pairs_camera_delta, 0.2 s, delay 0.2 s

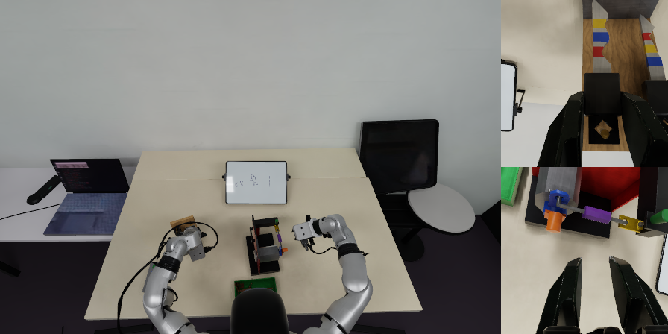R 163 247 910, -61 41 68, -27 -91 31, 23. L -220 248 951, -19 11 98, -94 26 -21, 26. Camera 1009, -2 -67 -75

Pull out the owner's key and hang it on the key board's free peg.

R: position x=+0 y=+0 z=+0 rotation rx=+0.0 ry=+0.0 rz=-0.1 grip=+1 | L: position x=-4 y=-8 z=+7 rotation rx=+0.3 ry=-0.2 rz=+0.1 grip=-26
